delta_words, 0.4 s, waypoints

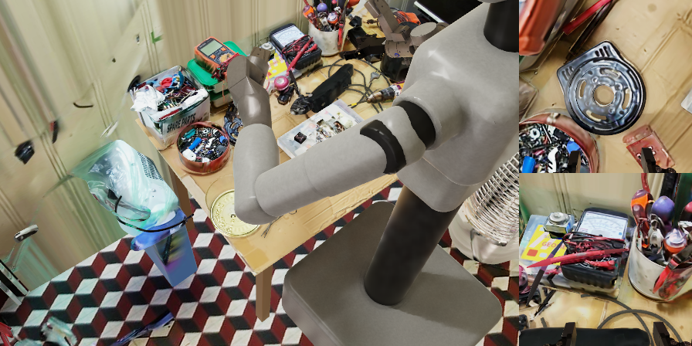R 268 1080 1149, -60 58 55, 67 -1 74, 70. L -36 1129 918, -4 95 30, 96 12 -25, 57. Camera 1239, 0 83 56, 100 -1 0

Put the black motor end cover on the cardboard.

L right 20 down 35 away 32 tipnear 15 cw 18 tipleft 1 close 1
